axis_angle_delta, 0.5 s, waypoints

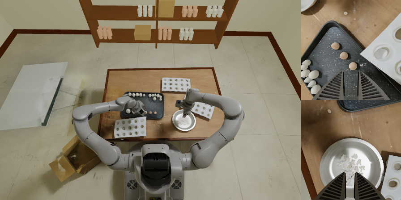R 439 -263 122, -1 -1 -100, 97 -26 0, 19. L 508 90 92, 25 -28 -93, -62 69 -37, 31. Camera -145 17 1382, 51 1 -86, -1 -100 -1

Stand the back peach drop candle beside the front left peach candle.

right position: 0.0 0.0 0.0; gripper: 2.0
left position: 0.0 -0.2 2.5; rotation: -0.75 -0.06 -0.66 0.5; gripper: 3.1
